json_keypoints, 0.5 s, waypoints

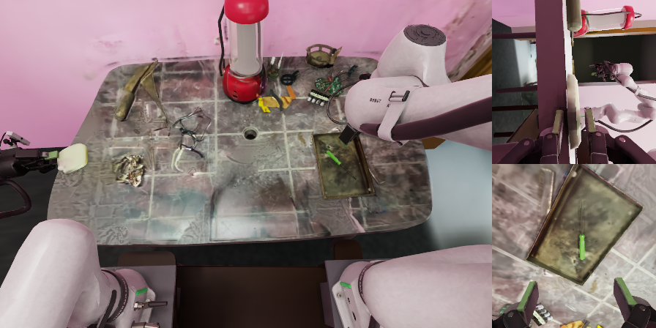R 395 -322 152, 0 0 -100, -60 80 0, 91. L 423 603 8, 19 -98 1, -2 1 100, 30. Camera -4 -10 849, 42 -1 -91, -3 -100 -1
{"right": {"points": [394.0, -322.8, 271.9, 427.8, -366.4, 151.9, 361.2, -278.2, 151.9]}, "left": {"points": [400.0, 720.4, 6.7, 422.8, 602.8, 32.9, 423.7, 602.5, -17.5]}}

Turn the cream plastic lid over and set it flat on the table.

{"right": {"points": [394.4, -322.2, 271.9, 427.6, -366.7, 151.9, 361.2, -278.0, 151.9]}, "left": {"points": [404.6, 720.4, 5.2, 427.3, 602.6, 16.0, 427.3, 602.5, -4.5]}}
